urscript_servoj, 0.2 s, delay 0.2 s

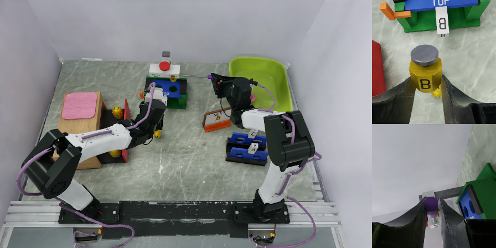R joints 15 105 52 40 3 93, 500 -149 179, 96 20 -21, -22 1 -98, 16. L joints -43 89 49 1 -31 -19, 346 93 114, 84 -7 -54, -12 -99 -5, 35. Camera -178 0 946, 51 -3 -86, -1 -100 4
servoj([0.2571, 1.8347, 0.9134, 0.6953, 0.0448, 1.6306]) # right
rq_move(210) # right
servoj([-0.7481, 1.5550, 0.8614, 0.0136, -0.5339, -0.3315]) # left
rq_move(156) # left

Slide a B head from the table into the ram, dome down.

rq_move(229) # right
servoj([-0.7009, 1.6307, 0.7450, 0.6508, -0.6145, -0.1275]) # left
rq_move(255) # left
